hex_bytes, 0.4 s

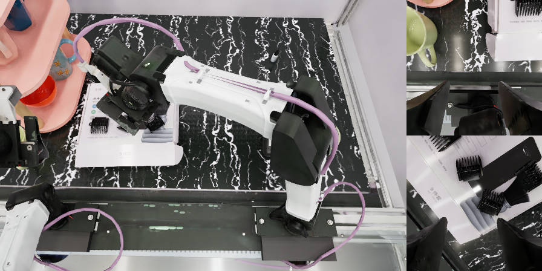R -156 557 330, -45 85 28, 51 -2 86, 67. L -391 548 230, 0 82 57, 100 0 -1, 64. Camera 724, 1 90 45, 100 -1 0

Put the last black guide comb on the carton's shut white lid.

done
